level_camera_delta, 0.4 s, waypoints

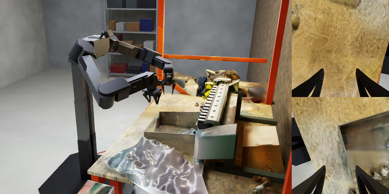R 46 611 1590, 13 98 18, 82 0 -57, 52. L 160 655 1876, -2 88 -47, -100 0 4, 57. Base. Camera 797, 0 34 94, 100 0 0

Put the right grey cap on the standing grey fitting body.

R500499501501499500499 L500500499499502500502 B518494504
